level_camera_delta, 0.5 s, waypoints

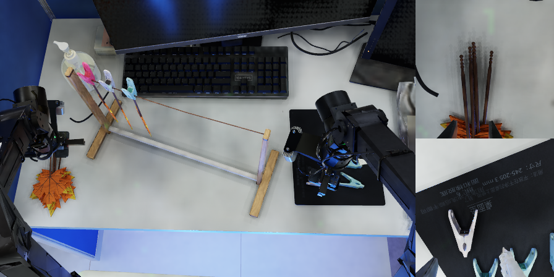R 202 914 298, -6 100 1, 37 1 93, 49. L -434 928 361, -23 96 15, 97 23 6, 24. Camera 987, -6 92 38, 100 6 0

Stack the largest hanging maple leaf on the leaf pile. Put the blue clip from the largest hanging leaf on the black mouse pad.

R464369564515499539501 L557443483545530476501
